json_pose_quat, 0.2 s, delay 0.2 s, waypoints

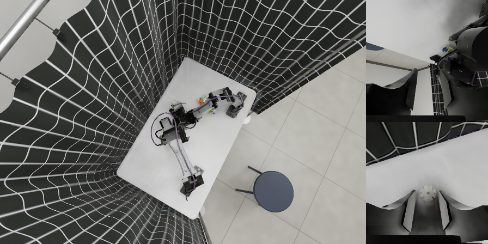R 376 -51 18, 89 -31 -34, -33 -94 0, 44. L 187 87 198, -15 -27 -95, 77 -64 6, 44. Camera 118 252 1385, 10 -18 -98, -85 -52 1
{"right": {"position": [0.376, -0.051, 0.018], "rotation": [0.098, 0.808, -0.138, 0.564], "gripper": 0.044}, "left": {"position": [0.187, 0.087, 0.198], "rotation": [0.093, 0.896, 0.415, -0.129], "gripper": 0.044}}

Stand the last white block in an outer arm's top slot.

{"right": {"position": [0.373, -0.053, 0.013], "rotation": [0.107, 0.814, -0.128, 0.556], "gripper": 0.000}, "left": {"position": [0.187, 0.086, 0.198], "rotation": [0.092, 0.895, 0.418, -0.130]}}
